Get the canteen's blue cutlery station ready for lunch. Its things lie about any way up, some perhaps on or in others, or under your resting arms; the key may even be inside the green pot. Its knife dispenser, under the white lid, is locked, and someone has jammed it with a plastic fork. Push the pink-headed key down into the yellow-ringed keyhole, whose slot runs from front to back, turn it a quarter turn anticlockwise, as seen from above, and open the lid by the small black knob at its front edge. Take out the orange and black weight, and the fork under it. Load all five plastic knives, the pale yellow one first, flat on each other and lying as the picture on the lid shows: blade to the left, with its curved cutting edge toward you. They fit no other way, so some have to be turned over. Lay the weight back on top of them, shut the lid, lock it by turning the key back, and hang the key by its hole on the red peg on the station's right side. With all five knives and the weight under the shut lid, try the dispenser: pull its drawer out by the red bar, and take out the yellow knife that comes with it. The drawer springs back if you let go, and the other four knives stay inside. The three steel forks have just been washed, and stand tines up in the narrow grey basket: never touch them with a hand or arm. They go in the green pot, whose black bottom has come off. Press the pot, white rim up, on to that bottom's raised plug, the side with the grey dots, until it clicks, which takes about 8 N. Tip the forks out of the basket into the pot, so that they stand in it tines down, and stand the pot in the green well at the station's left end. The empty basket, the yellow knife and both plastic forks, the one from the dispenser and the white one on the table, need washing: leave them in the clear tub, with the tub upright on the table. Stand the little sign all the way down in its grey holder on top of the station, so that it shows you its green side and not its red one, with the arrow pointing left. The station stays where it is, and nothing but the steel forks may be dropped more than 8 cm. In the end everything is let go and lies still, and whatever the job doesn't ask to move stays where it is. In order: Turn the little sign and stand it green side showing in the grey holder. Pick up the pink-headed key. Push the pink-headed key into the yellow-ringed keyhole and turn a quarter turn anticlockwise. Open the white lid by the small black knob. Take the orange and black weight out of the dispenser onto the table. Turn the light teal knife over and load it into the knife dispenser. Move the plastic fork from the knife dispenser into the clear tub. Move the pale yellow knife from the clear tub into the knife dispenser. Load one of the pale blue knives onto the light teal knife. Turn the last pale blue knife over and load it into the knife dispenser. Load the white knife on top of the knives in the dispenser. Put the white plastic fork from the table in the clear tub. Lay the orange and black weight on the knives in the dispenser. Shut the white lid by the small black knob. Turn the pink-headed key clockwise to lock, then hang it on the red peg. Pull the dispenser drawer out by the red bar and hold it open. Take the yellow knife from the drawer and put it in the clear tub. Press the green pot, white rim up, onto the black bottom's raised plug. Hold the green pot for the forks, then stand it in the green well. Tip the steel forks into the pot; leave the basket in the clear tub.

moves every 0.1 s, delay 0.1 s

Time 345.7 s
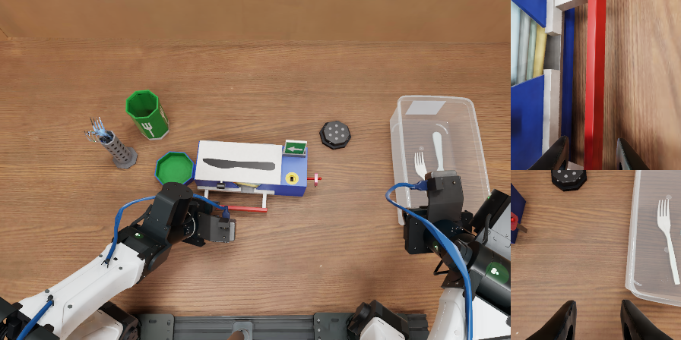C570 R571665289493583556599501511030 L476708300545577545494552415031

L502506504
L501505504
L502504505
L503505505
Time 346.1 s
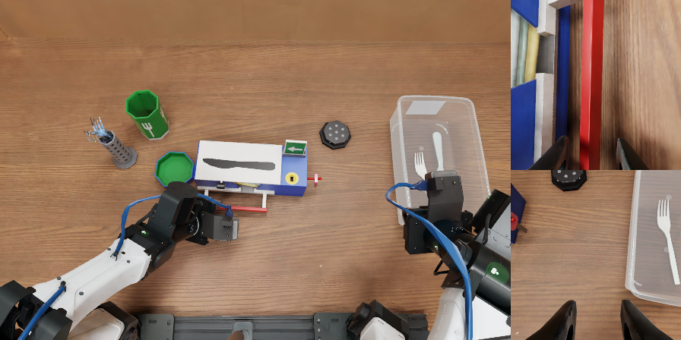C570 R571665289493583556599501511030 L477711301545577544494552415031

L504505505
L503504505
L502501505
L501498504
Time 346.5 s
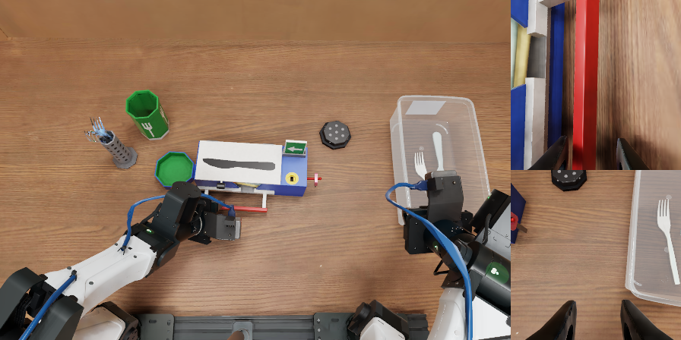C570 R571665289493583556599501511030 L478713302545578544494551414031

L501497504
L501496504
L501496504
L501496504
L501497504
